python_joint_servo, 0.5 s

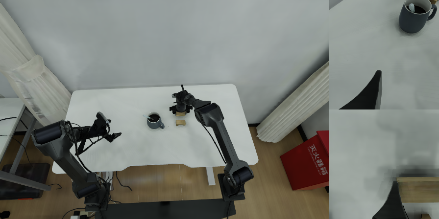R joints 20 153 -110 -6 47 25, 470 -132 26, 11 -3 -99, 0 -100 3, 60. L joints 23 106 -34 92 -47 -27, 318 258 166, 45 -60 -66, -80 -60 1, 99. Camera -144 -4 1079, 52 -2 -85, -6 -100 -1
right.servo_j([0.353, 2.679, -1.927, -0.098, 0.816, 0.442])
right.gripper.move(0.060)
left.servo_j([0.399, 1.856, -0.590, 1.603, -0.822, -0.475])
left.gripper.move(0.099)

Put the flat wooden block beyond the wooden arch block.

right.servo_j([0.357, 2.699, -1.929, -0.091, 0.773, 0.452])
right.gripper.move(0.049)
left.gripper.move(0.100)
